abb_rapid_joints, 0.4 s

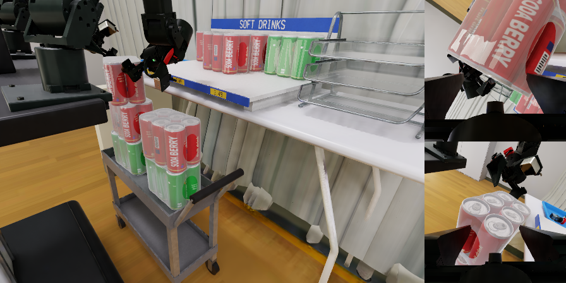R joints 27 124 46 35 -68 113, 251 57 96, -19 94 -26, 89 28 36, 86. L joints 30 116 42 -46 62 96, 234 213 99, 21 -89 -41, 78 40 -48, 86. Camera -86 -667 205, 61 65 -45, 73 -68 2
T_ROB_R: MoveAbsJ [26.8,123.8,45.9,34.6,-67.9,112.6], vmax, fine, tool0;
T_ROB_R: g_MoveTo 85.6;
T_ROB_L: MoveAbsJ [29.6,116.3,42.2,-45.9,62.4,96.2], vmax, fine, tool0;
T_ROB_L: g_MoveTo 85.6;

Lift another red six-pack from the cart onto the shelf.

T_ROB_R: MoveAbsJ [26.9,125.7,47.0,42.2,-66.0,118.0], vmax, fine, tool0;
T_ROB_L: MoveAbsJ [28.7,117.6,40.8,-50.2,62.5,98.4], vmax, fine, tool0;
